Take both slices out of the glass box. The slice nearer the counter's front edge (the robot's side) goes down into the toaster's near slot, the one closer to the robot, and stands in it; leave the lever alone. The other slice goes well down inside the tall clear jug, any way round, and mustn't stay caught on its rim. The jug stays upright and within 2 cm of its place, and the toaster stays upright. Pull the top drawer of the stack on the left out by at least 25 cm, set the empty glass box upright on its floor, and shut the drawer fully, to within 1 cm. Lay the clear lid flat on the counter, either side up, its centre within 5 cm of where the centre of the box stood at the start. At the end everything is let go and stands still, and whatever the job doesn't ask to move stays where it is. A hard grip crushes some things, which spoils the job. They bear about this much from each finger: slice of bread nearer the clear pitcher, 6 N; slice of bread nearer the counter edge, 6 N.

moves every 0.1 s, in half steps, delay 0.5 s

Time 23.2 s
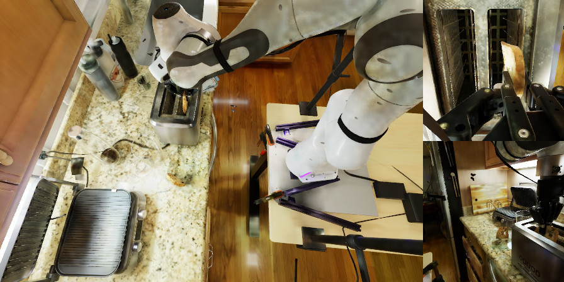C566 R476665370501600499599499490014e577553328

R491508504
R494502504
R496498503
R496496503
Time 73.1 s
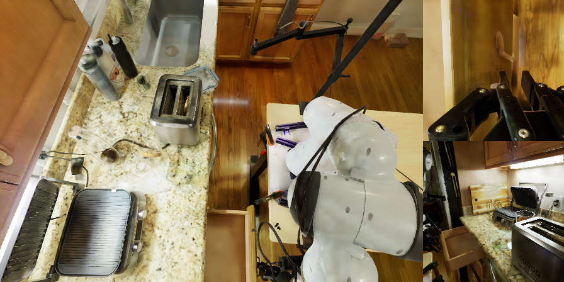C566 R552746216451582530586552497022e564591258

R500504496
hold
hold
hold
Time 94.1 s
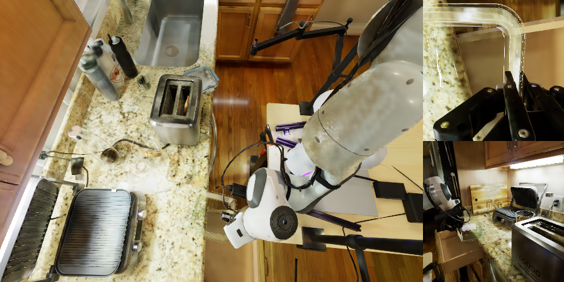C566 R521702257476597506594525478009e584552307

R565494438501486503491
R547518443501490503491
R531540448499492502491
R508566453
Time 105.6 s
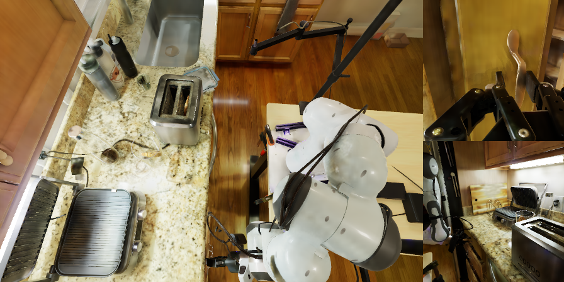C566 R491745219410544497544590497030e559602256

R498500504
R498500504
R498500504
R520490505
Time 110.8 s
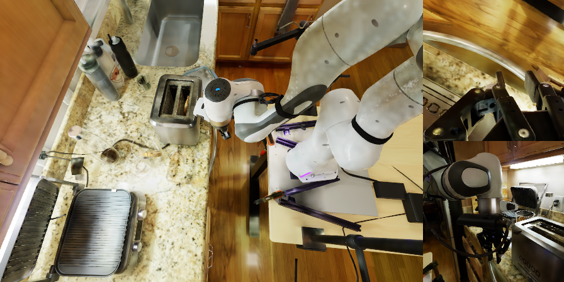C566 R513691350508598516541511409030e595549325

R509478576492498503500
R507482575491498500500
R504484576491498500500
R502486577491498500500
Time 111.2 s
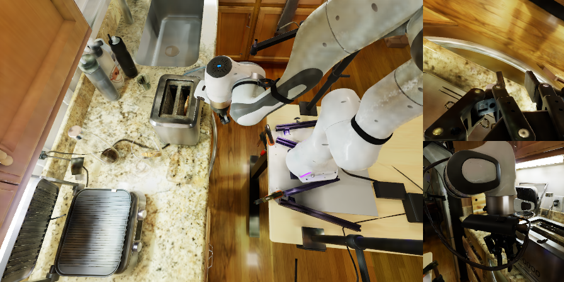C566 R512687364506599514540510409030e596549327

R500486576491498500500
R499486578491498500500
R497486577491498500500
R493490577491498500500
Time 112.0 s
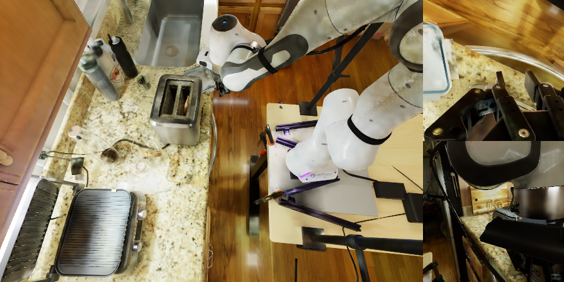C566 R512680392501600509538508408030e593550331

R465512574490496497500
R457518572490496497500
R451524571492496498500
R443530568493494496500
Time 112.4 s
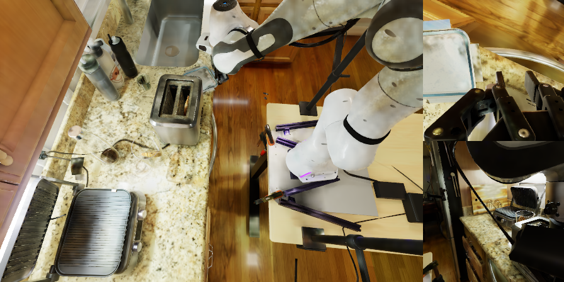C566 R510677405499600507537507407030e586551333

R439534563493494496500
R434536561490494497500
R434538561490494497500
R434538561489494499500
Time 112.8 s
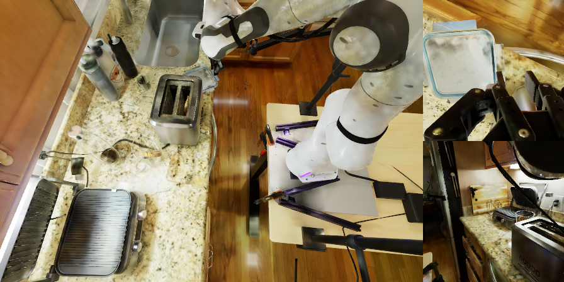C566 R505676418498600505537506407030e575555336

R433538562489494499500
R431538562489496499500
R431538562491496500500
R433536558490496502500
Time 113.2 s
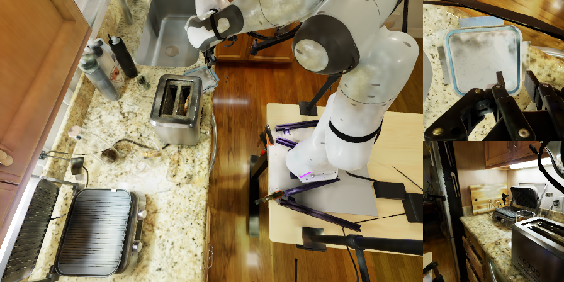C566 R497679430499600505539505408030e563562340

R439536550490496502500
R448532541488496501500
R461524523489496504500
R467520517489498504500
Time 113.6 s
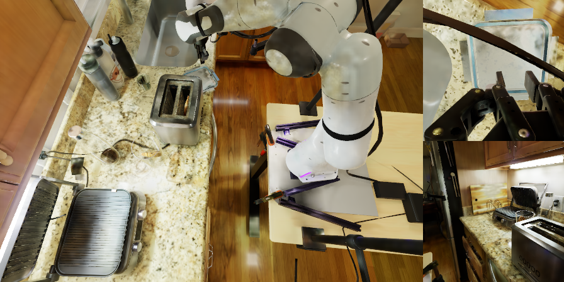C566 R489682441500600505540504408030e553571347

R472518511489498504500
R473516509489498504500
R477516506488498505500
R479516505488500505500
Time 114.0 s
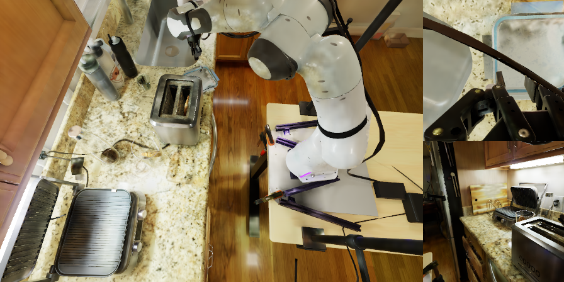C566 R482685449502600505541504409030e547581353

R480516504488500505500
R481514502488500505500
R481514502489500504500
R486514497489500504500
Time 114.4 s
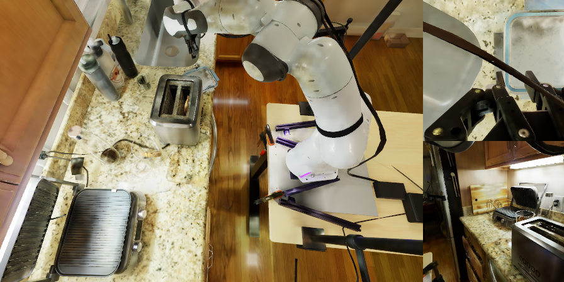C566 R478686453502600505542503409030e545586357

R490512493490500506500
R494512490490500506500
R496510487488502505500
R496508487490502506500
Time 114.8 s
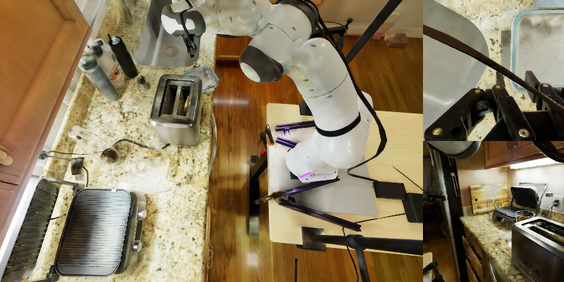C566 R476687456502600504543503410030e544590359

R496508485488502505500
R497508487491500504500
R500504491494500504500
R500500496
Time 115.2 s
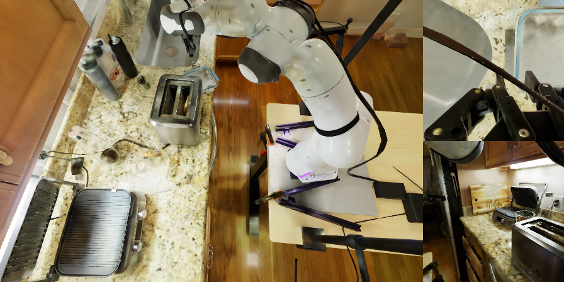C566 R475688457503600505543503410030e543592360

R500498496
R500498496
hold
hold
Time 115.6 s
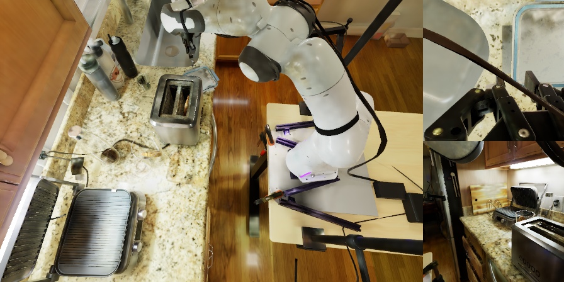C566 R475689456501600501542501409030e544592362

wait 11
R499522493501500498486
R494544486501498498486
R488566480501498498489
R482580482
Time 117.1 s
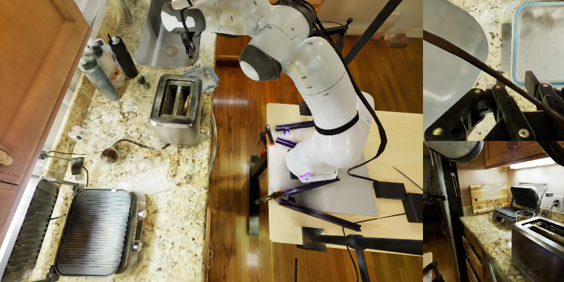C566 R474689455499600500543500409030e544592362

R481568493
R482566500
R482558504505500503500
R483546507504502504500
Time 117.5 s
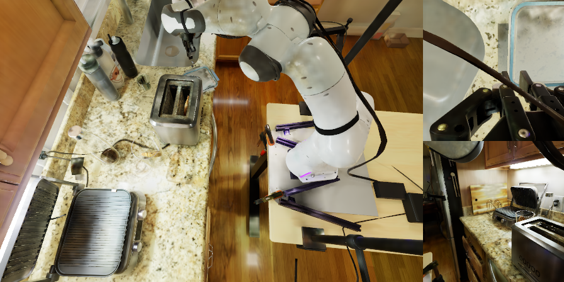C566 R475691453501600499543498410017e544592362

R485542508504502504500
R486540511504502504500
R487538512504502504500
R487532513504502504500
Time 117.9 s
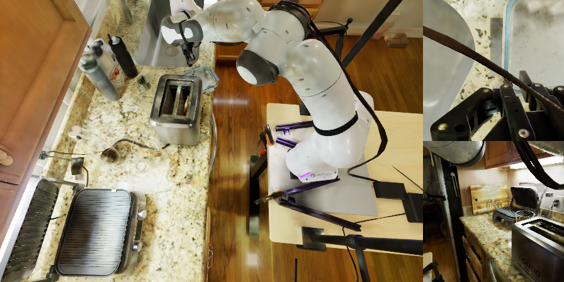C566 R474700450502600498544497410016e542594361

R487530513504502504500
R487530513504502504500
R487526513504502504500
R487524513
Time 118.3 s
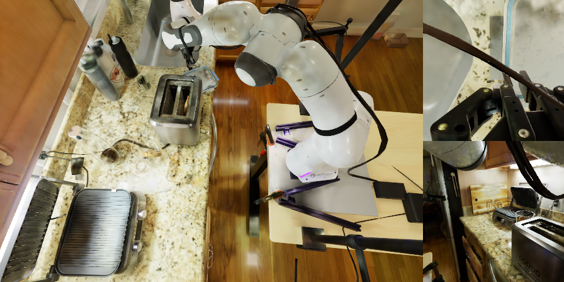C566 R473705449502600498544497410016e541596361

R488522514
R488522514
R487522513
R487522513
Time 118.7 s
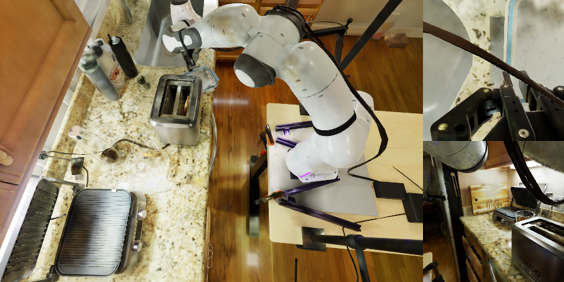C566 R473707449502600499544498410016e541597362

R487522513
R487520513
R488518514
R488516514
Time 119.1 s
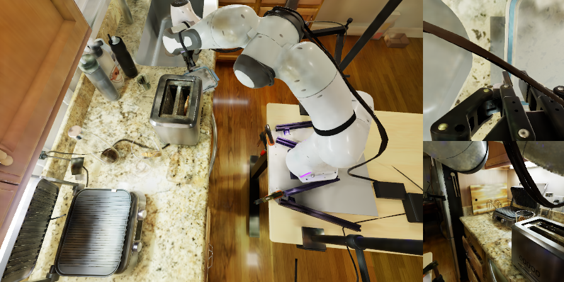C566 R473708449502600499544498410016e541598362

R487516513502502505500
R489514512
R493510510
R493504510
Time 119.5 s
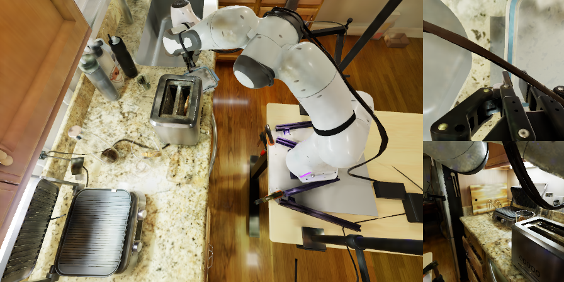C566 R473709449502600499544498410016e540599362

R494498508
R494498504
R495498502
hold
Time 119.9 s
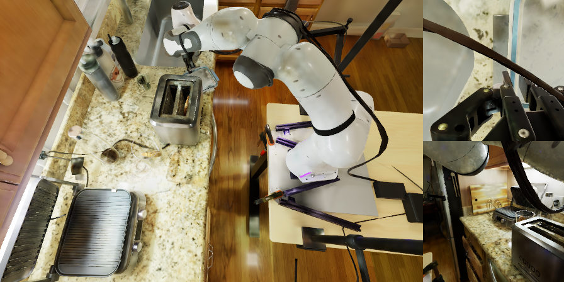C566 R473711449501600499544499410016e540599362

hold
hold
hold
hold
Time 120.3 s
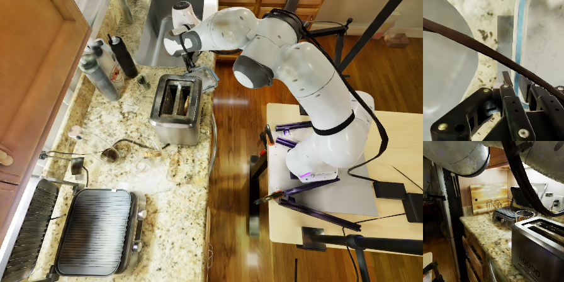C566 R472711451500600500544500410016e540600363

R504500497
R504498497
R502498496
R502498496
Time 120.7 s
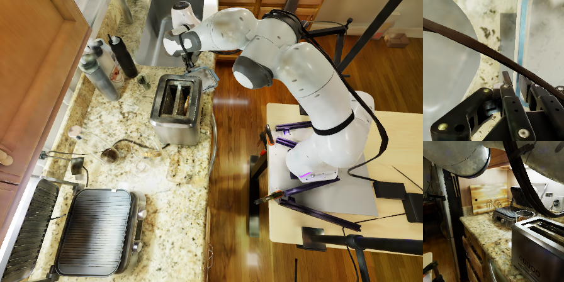C566 R472712451500600500544500410016e540601363

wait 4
R500500500500500500484
R500500500500500500484
R500500500500500500488
hold
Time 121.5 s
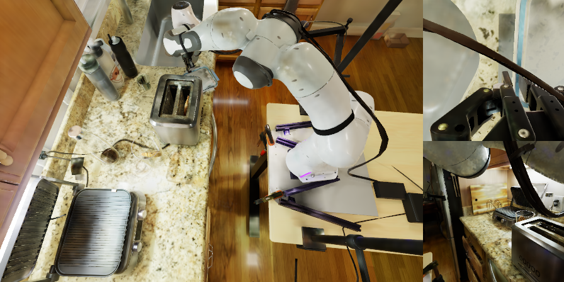C566 R472711451500600500544500410016e540601363

hold
hold
hold
hold
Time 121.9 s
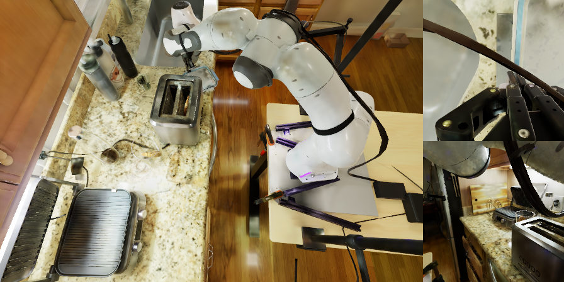C566 R472711451500600499544500410004e540601363

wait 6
R503476499
R503452499
R513412502
R523376503
R538350504
R548338502
R557338497
R560344492
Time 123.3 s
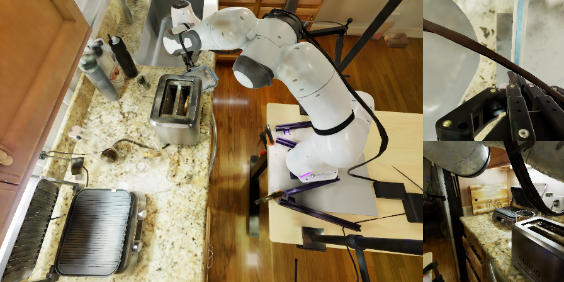C566 R471710451499600499544500410004e541599363

R561350490
R559356489
R556374474500506496496
R552392459502512496496
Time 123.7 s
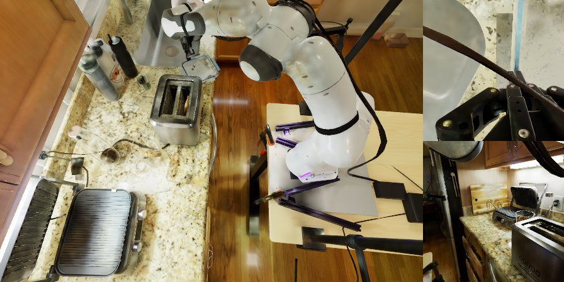C566 R473690453498600500544500410004e545591362

R546426431502524496496
R540454408500530496496
R535478390500536496496
R533492385502538496496
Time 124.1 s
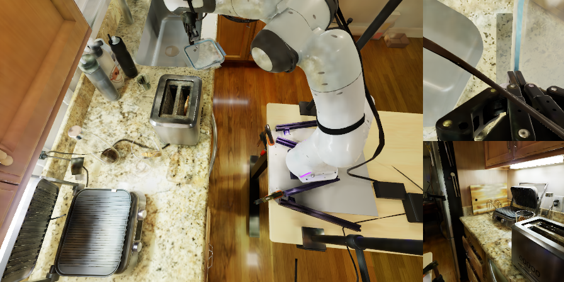C566 R480667454498600499543500410004e551580359

R533498389504540497496
R535500390504540500496
R534500392504540500497
R536498393504540502496
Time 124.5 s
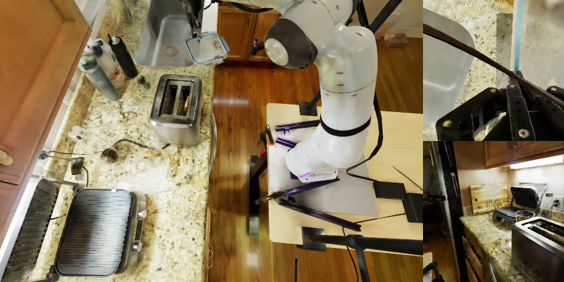C566 R484656447499600499533499406004e557572353

R533496394505540503497
R533496394505540503497
R533498394505540503497
R531498395504538504497
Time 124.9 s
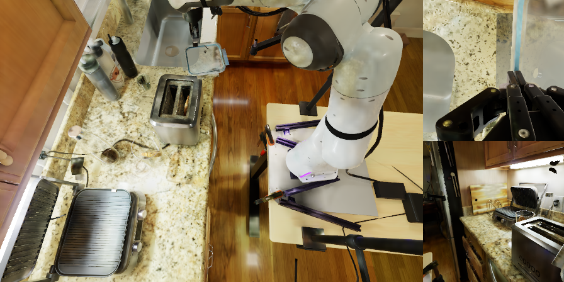C566 R485655432501600498514498401004e562564344

R530498396504538504496
R530498396504538504497
R528498395504538504497
R526498395504538504497
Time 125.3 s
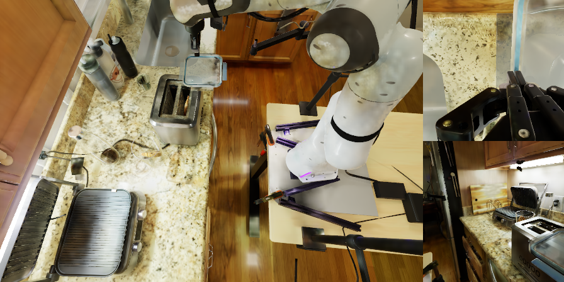C566 R488655418502600498494498400004e570558338

R524500394504538504497
R524500395504540504497
R525500396504540504497
R524500398504538504497
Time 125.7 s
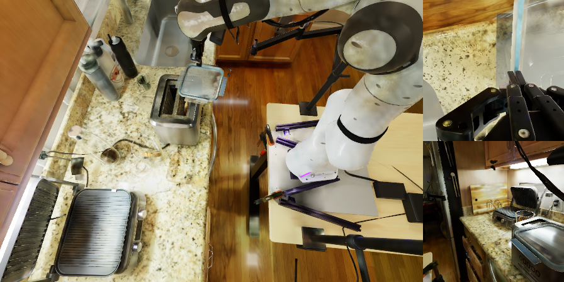C566 R490655404502600498474499403004e579553333

R524500398504538506497
R524500400504538506497
R524500400504538506497
R524500400504538504497
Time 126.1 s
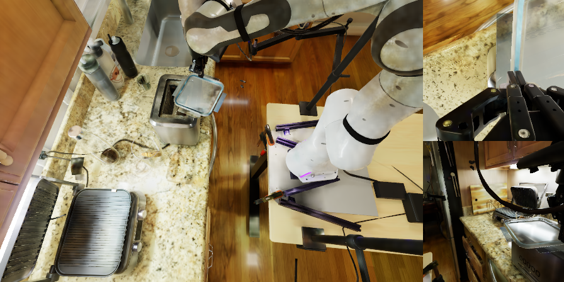C566 R492655389502600498455500410004e587551329

R524500400504538504497
R521500401504540504497
R523502402504540504497
R522502403504540504497
